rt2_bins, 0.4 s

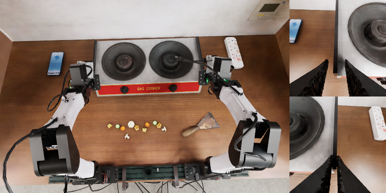R 440 -276 121, 64 0 -77, 0 -100 0, 8. L 436 268 116, 65 0 -76, 0 -100 0, 42. Camera 31 23 899, 36 -1 -93, -3 -100 -1

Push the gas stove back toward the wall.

0 129 128 130 128 128 128 255 128 129 128 127 128 127 200
